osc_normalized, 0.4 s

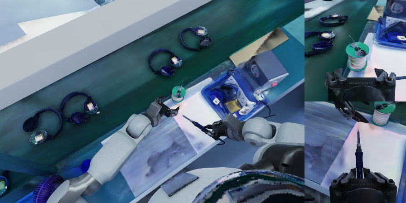R 216 -290 32, 45 22 -86, 43 -90 0, 18. L 412 -234 35, 28 -77 -58, -94 -34 0, 85. Camera 108 56 1008, 34 -19 -92, -49 -87 0

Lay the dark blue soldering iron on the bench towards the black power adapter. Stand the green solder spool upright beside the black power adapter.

[0.000, 0.000, 0.000, 0.000, 0.000, 0.000, 1.00, 0.000, 0.000, 0.000, -0.001, -0.004, 0.000, -0.70]
